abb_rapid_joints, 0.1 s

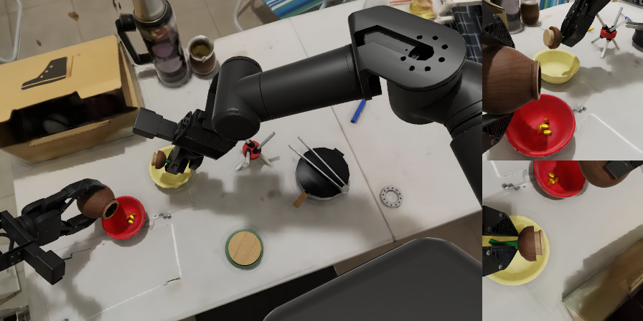R joints 89 -173 -65 -79 -107 34 -11, 454 143 103, 17 44 -88, 87 -48 -7, 13. L joints 82 111 42 -76 -24 -45 12, 415 322 118, 31 -68 -67, -48 50 -73, 80. Camera 166 63 862, 30 -10 -95, -32 -95 0
T_ROB_R: MoveAbsJ [89.4,-172.8,-65.5,-79.4,-106.8,34.4,-11.0], vmax, fine, tool0;
T_ROB_R: g_MoveTo 13.0;
T_ROB_L: MoveAbsJ [81.9,110.8,42.5,-76.0,-24.1,-45.1,11.5], vmax, fine, tool0;
T_ROB_L: g_MoveTo 79.5;

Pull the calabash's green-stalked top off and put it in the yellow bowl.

T_ROB_R: MoveAbsJ [90.9,-173.5,-65.0,-77.6,-105.5,33.6,-10.2], vmax, fine, tool0;
T_ROB_R: g_MoveTo 0.0;
T_ROB_L: g_MoveTo 38.4;
